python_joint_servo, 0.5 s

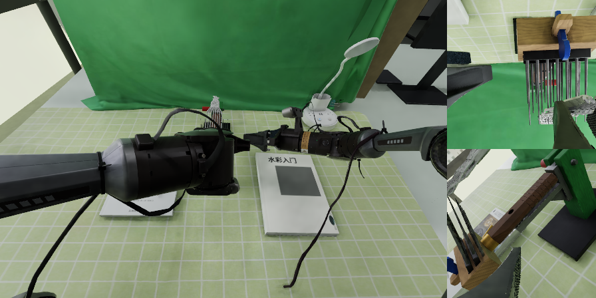R joints 8 117 -63 -74 -55 73, 438 -66 109, 43 85 -31, 67 -52 -52, 99. L joints -59 94 -68 59 57 93, 329 56 197, 78 2 -63, 0 100 3, 22. Camera 13 38 515, 67 -2 -74, 1 -100 4
right.servo_j([0.134, 2.050, -1.102, -1.300, -0.957, 1.277])
right.gripper.move(0.099)
left.servo_j([-1.036, 1.638, -1.187, 1.038, 0.996, 1.631])
left.gripper.move(0.022)

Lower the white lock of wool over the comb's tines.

right.gripper.move(0.100)
left.servo_j([-1.049, 1.645, -1.149, 1.065, 0.984, 1.583])
left.gripper.move(0.000)
